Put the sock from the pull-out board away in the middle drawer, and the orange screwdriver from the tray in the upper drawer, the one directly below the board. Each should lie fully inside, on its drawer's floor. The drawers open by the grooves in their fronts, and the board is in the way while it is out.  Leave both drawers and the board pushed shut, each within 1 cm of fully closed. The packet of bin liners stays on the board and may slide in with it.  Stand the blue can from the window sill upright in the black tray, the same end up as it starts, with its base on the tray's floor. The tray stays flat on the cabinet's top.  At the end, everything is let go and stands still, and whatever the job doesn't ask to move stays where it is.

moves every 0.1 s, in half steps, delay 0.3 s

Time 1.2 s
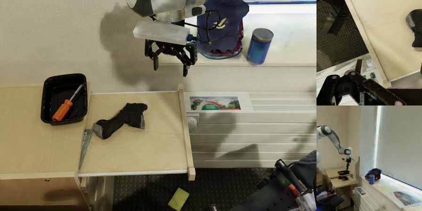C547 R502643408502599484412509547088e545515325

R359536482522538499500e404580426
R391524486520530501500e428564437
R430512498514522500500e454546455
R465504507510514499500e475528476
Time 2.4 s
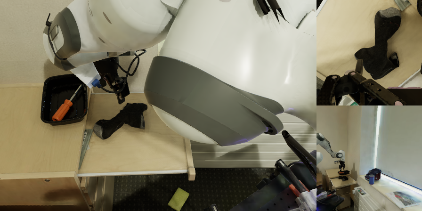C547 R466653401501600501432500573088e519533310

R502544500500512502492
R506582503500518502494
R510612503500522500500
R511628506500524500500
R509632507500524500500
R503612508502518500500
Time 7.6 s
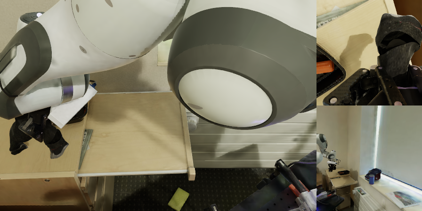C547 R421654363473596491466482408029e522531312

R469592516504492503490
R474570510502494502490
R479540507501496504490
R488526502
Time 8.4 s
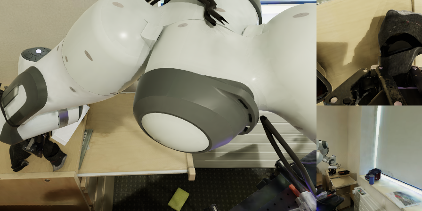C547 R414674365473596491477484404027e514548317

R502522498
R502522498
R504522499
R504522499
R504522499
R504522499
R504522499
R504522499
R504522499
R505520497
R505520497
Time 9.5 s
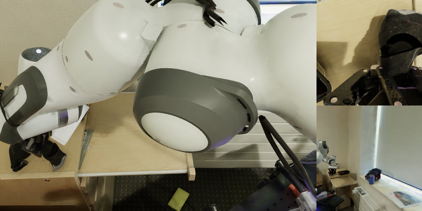C547 R413674365473596491478484404027e514548317

R505520497
R505520497500498498540
R505520497500498498540
R507520497500498498540
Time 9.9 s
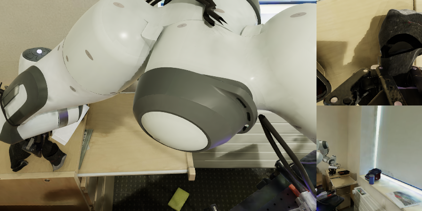C547 R413675365472596491478484404027e514548318

R502512498502498500537
R496496501502498502528
R492486501502498502519
R492482501500498502511
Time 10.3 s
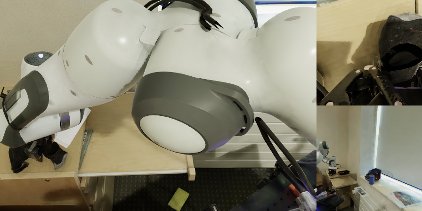C547 R414678364474596490478484404048e513550318

R492482501
R494484501
R496484501
R496484499
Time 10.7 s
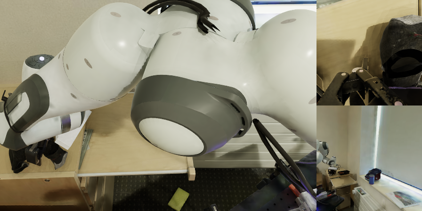C547 R414679365474596491478485404072e513551318

R496484499
R496484499
R496484499
R496484499
R504460503
R512438504
R525396506
R542362506
R578350505492506497460
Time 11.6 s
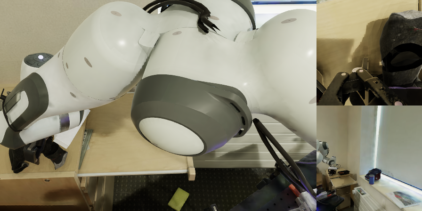C547 R413677365473596491479485403072e513549318

R610350506488514496460
R663402507478530499460
R699450508467546501466
R727492510459556504475
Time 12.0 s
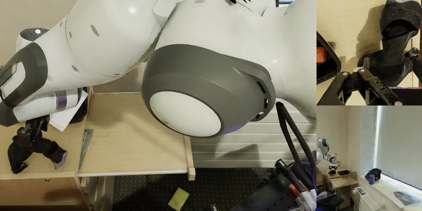C547 R415658370470595491477484404060e519538318

R733512511459560506485
R727516510460560508494
R717514509464560511500
R709514510468560514500
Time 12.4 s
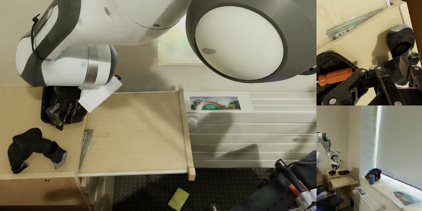C547 R442655375464592482455466418026e531524321

R703516509469560516500
R697520510471558518500
R692524511473556520500
R688528517477556523500
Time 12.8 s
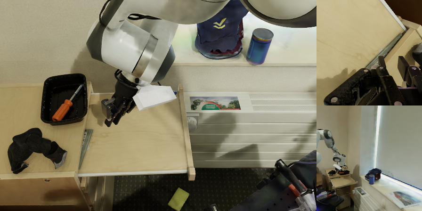C547 R473661381452586481434451443026e542517328

R685530520478556525500
R680538524480556525500
R678548527482556526500
R658576525484552524500
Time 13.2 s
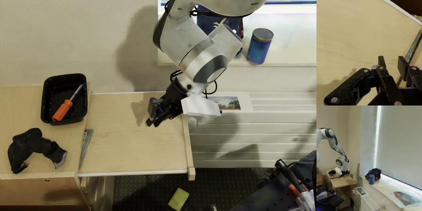C547 R502667385439578486427438471026e552516336

R641600520487546522500
R598626508491532519500
R565644499494520513500
R520628499497510510500
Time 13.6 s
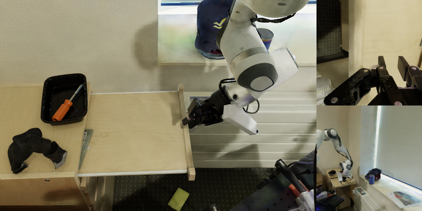C547 R528676390427569500431428496026e559522347

R490606499497504506500
R464568501
R451534505
R445510506
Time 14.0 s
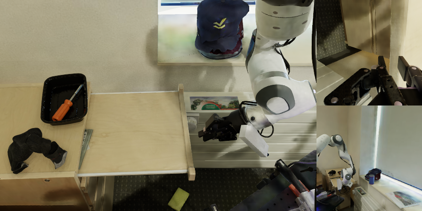C547 R536694389424564505436423503026e559536359

R445500504
R426498493
R405500484
R386502478
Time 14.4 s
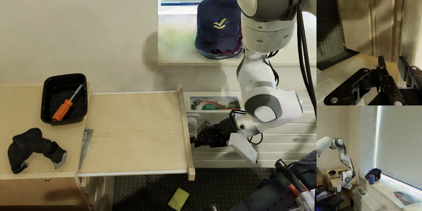C547 R528698390422562505438422503026e556542361

R372500474495500495500
R372498474495500495500
R376498476495502495500
R384498479495502495500
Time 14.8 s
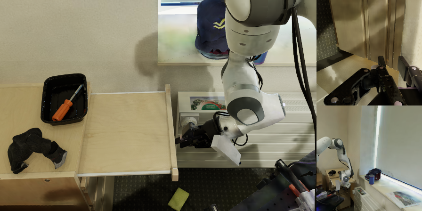C547 R512698388422562506438421502026e550542358

R389500482495504495500
R397502485495504495500
R403504486495504495500
R407506487495504493500
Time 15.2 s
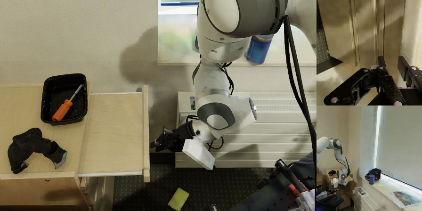C547 R492698384421562505438421501026e541542353

R409510485497504493500
R413512486497504495500
R417514486495502495500
R423516489495502495500
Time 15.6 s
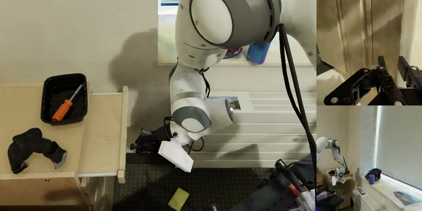C547 R478697382422562505438421502026e536543349

R426516492495504495500
R430514492497504495500
R435514491497504495500
R441514492497504493500
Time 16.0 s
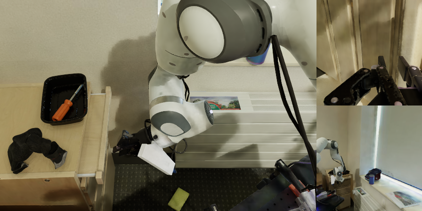C547 R464697379421562504438421501026e531545345

R445514492497504493500
R451512493497504495500
R454512493495504495500
R460512496495504495500
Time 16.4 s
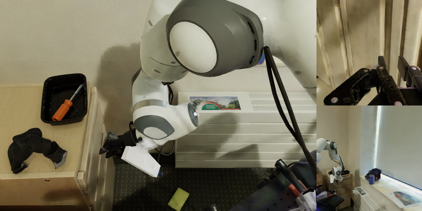C547 R452697378422562505438422501026e526548341

R466512497497504495500
R501518496497504495500
R525518492
R551546481496502499500
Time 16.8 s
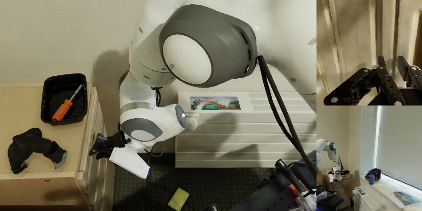C547 R446698377422563505437422502026e524550340

R575572470497500504500
R568612459499498508500
R553642451501498510500
R534660448500496512500
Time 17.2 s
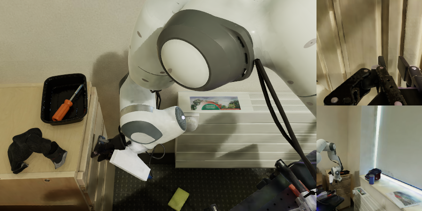C547 R449701376423563505437422503026e523552340

R519670450500496512500
R506664458502496512500
R497656465503496510500
R478628473503496508500
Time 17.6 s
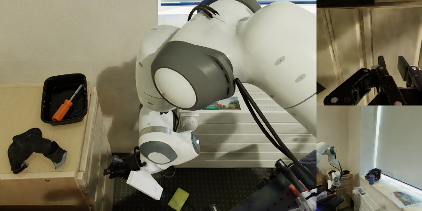C547 R457722367419558503442419503026e521568342

R460602480501496506500
R445570490
R440548495e503568480
R458530500e504542488
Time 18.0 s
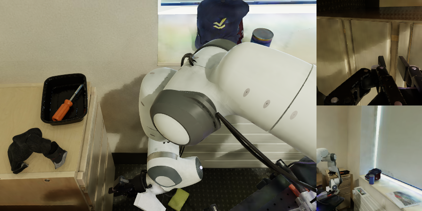C547 R457742361416555503445416502026e520588341

R478520501
R496516501
R506514501
R508512497
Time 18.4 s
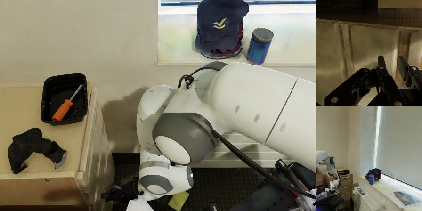C547 R449746361415552503448415500026e521596339

R508510497
R508510497
R508508497
R508508497
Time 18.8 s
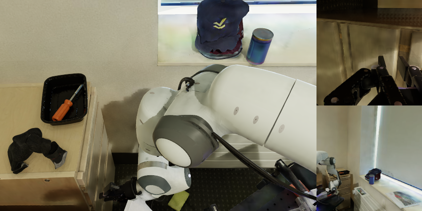C547 R448747361415552503448415500026e521597338

R510508497
R510508497
R510508497
R510508497
R499512494497500495500
R485514492497500495500
R477512491
R473510490
R477512491
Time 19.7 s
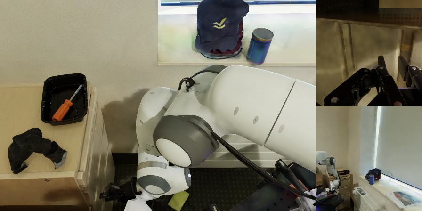C547 R448747361415553503447415501026e521598338

R481516491
R487522492
R493526493e507528495
R495522491e507524497
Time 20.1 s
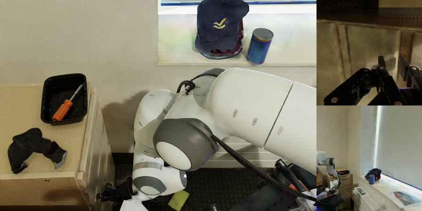C547 R445748361416553503447416501026e521600337

R497516492
R499514492
R499514492
R499514492
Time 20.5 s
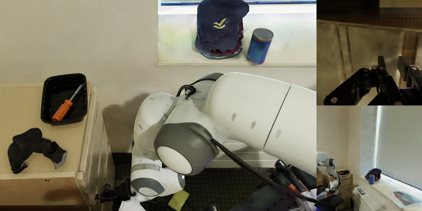C547 R444750361416554503446416501027e521601337

R499514492
R499514492
R499514492
R499514492
R499514492
R499514492
R499514492
R499514492
R501518492
R503524492499496496500
R515528492
R529532492
R557534494
R586536494497494495500
R620536495497492495500
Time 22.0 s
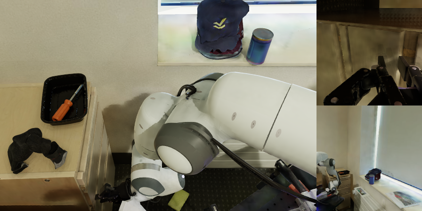C547 R444750361416554503446416501027e522602337

R652536497499492494500
R676536497499488492500
R690534497500486488500
R700534498500484484500
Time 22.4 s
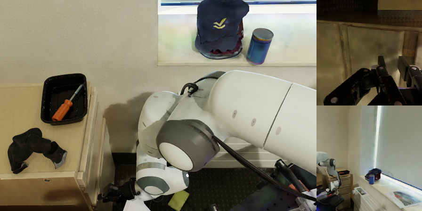C547 R448750361414551500449414500027e523602339

R702534499500484484500
R698534498503484482500
R692534497503484482500
R678532495503484482500
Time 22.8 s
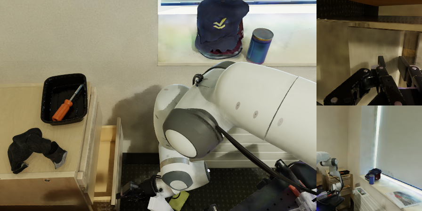C547 R469750362413548493452412497027e528600346

R666530495502486484500
R648526495504490484500
R632522493504494486500
R614510492504496486500e532490531
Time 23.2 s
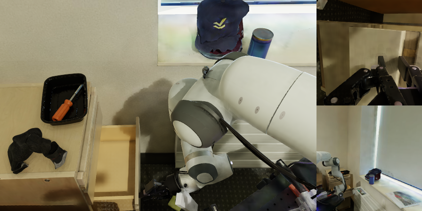C547 R489750363414549487451413494027e532599351

R602498492502496488500e530480533
R589476497502496486500
R581454501502496486500
R552406520512490486500
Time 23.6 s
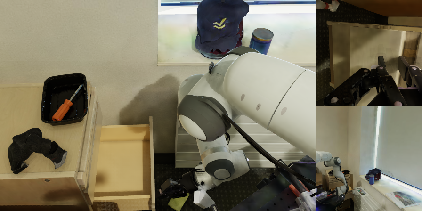C547 R502750364415551486450414493027e535598354

R527364536520482485500
R498326544531472482540
R476304543537464479540
R451290517539460479540
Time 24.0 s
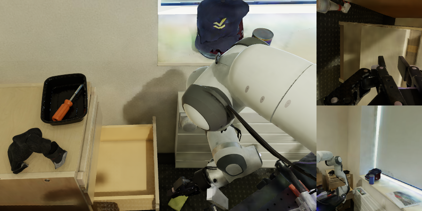C547 R511747366418556486445417490026e536593356

R435286491537460479540
R426288465535460481540
R426290451533460482533
R426292449531462484524
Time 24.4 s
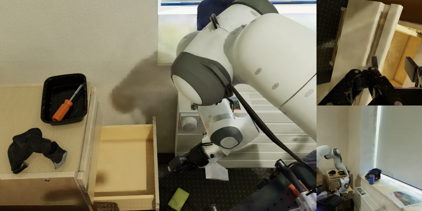C547 R505721376427566485442427464055e529566349

R430294454530462486515
R425298457528464486507
R423300461528466488500
R410308465528466488500
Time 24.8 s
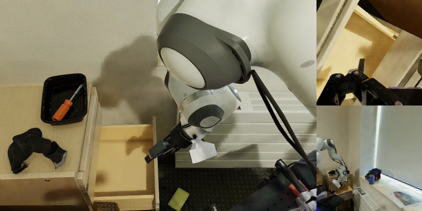C547 R493698373436575483445439443085e525542334

R404316468526466490500
R389332472524464489500
R380348481524464487500e544444430
R359378494524466487500e508480445
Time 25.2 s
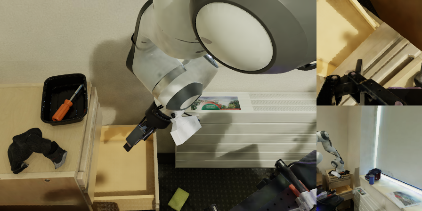C547 R479672370445582483454454425088e532522319

R344402506522468487500
R333440512520470487500
R327468520518470486500
R350526515514476488500
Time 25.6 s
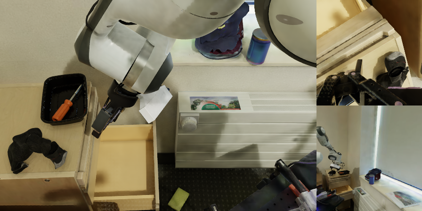C547 R459649367453587484468466412088e538513309

R371574510510482487500
R411596503506490489500
R439598499503494490500
R462566499501496494500
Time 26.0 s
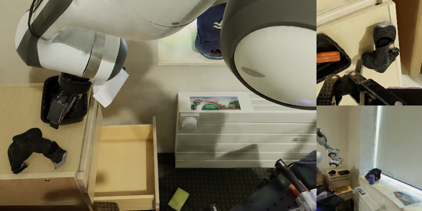C547 R435641368457589485480475405088e531519306

R475532503
R481504503
R486490500495502503500
R488488496495502503500
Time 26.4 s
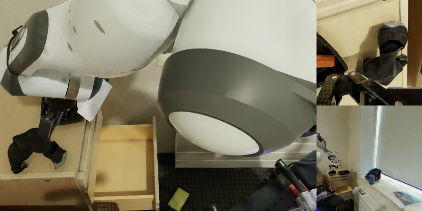C547 R427656368464592487482479404088e520531306

R491492493495502503500
R492494489493500503500
R493494489
R493494489
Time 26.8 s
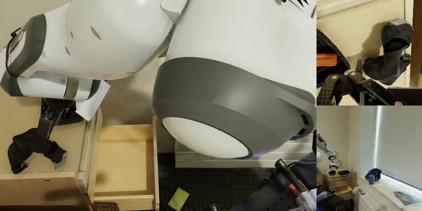C547 R426655370463592488482480404088e519532307

R493494489
R492494487
R492494487
R493494489
R495496491
R497496492
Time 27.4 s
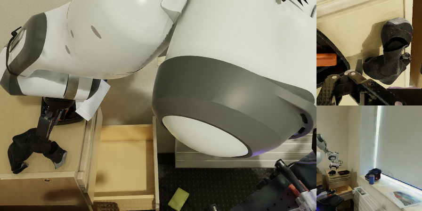C547 R426655369462592487482479404088e519532307

R497496493
R499496494
R499496494
R499496494
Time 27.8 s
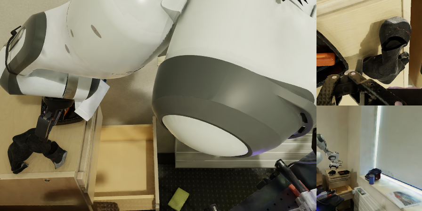C547 R425655369462591486482478404088e519532307

R499496494
R499496494
R499496496
R499496496
R500498498
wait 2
R485516494497498492482
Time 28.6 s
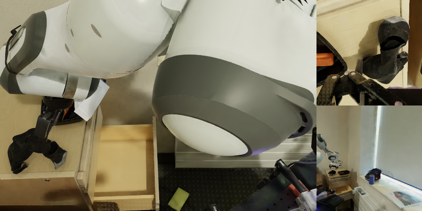C547 R425655368462591485482477404088e519532307

R467534489495496481482
R453554487493496475485
R446574494496496471494
R456588500501498476500
R465594503503500482500
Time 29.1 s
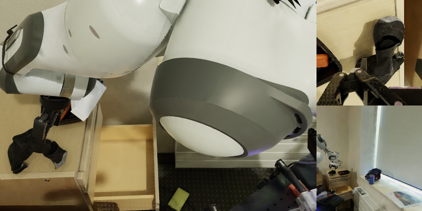C547 R423655366465592481483474405073e518534307

R475588505506500489500
R480578501505500493500
R483552504505500495460
R487530506505502497460
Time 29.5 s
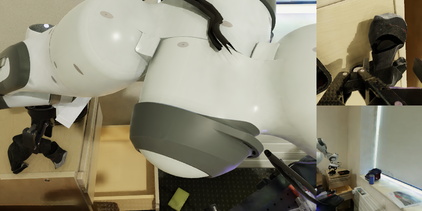C547 R417667363474594478482473405070e512546309

R489514508504502499460
R493508507504502499460
R495506507502502498460
R495508505502502498461
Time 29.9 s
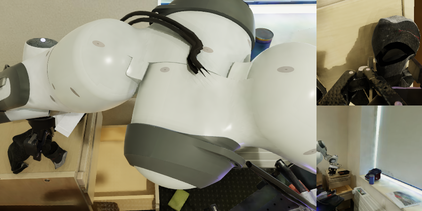C547 R416673363476595479482474405053e510551309

R497510504503502496470
R498510502503502496470
R500512502503502496470
R500512502
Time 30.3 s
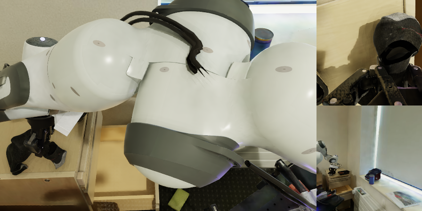C547 R415672363475594479482474405030e510552310

R500512502
R500512502
R500512502
R504486499
R508460497
R519418495
R529380492
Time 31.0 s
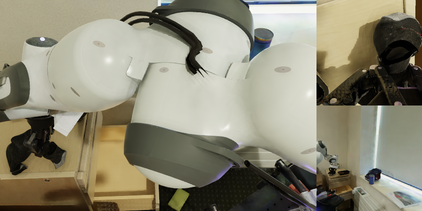C547 R415672364475594479481474405030e510552310

R565368499496514497490
R598372504490530497490
R646412523484554498490
R681448536478572499490
